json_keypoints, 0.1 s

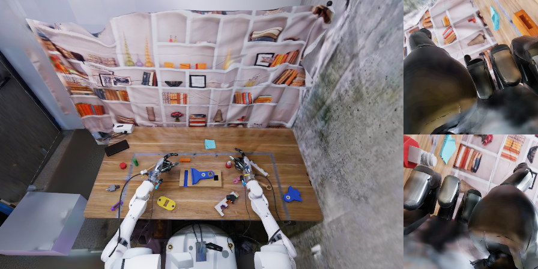R 668 -205 149, 60 71 38, -79 45 42, 94, tips 32 -115 241, 29 -229 239, 36 -146 143, 59 -145 137, 72 -151 119. L 612 157 173, 17 -98 6, 91 14 -39, 69, tips -51 135 227, -52 219 224, -21 159 126, 2 160 127, 18 171 111. Camera -65 37 1289, 62 -3 -78, -2 -100 2
{"right": {"points": [596.8, -290.3, 103.7, 713.6, -230.7, 125.0, 623.4, -179.9, 172.6], "thumb": [31.8, -114.7, 241.0], "index": [28.7, -229.1, 239.3], "middle": [35.9, -145.9, 142.7], "ring": [59.4, -145.4, 137.5], "little": [71.8, -151.1, 118.6]}, "left": {"points": [591.6, 274.9, 166.3, 652.7, 163.0, 155.8, 571.7, 150.8, 190.0], "thumb": [-51.2, 135.3, 226.7], "index": [-52.5, 219.2, 224.1], "middle": [-20.8, 159.5, 126.4], "ring": [1.8, 160.0, 126.6], "little": [18.1, 171.4, 111.1]}}

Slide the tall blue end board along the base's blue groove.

{"left": {"points": [594.4, 266.4, 185.1, 641.9, 149.2, 163.6, 557.3, 144.1, 195.0], "thumb": [-51.1, 135.5, 226.7]}}
